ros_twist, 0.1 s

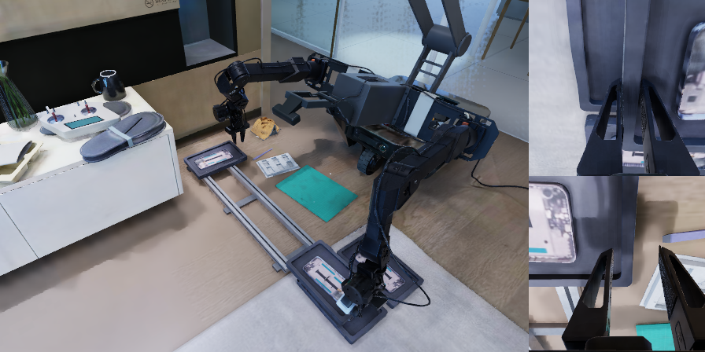R 223 -465 110, -1 1 -100, -100 9 1, 33. L 428 410 93, 0 -1 -100, -5 -100 1, 10. Camera 964 611 1024, -48 -58 -66, -77 64 0

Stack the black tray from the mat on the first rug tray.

right_twist: {linear: {x: 0.000, y: 0.000, z: 0.000}, angular: {x: -0.02, y: -0.01, z: 0.01}}
right_gripper: {position: 0.034}
left_twist: {linear: {x: 0.008, y: 0.120, z: -0.025}, angular: {x: -0.03, y: 0.00, z: -0.02}}
left_gripper: {position: 0.000}
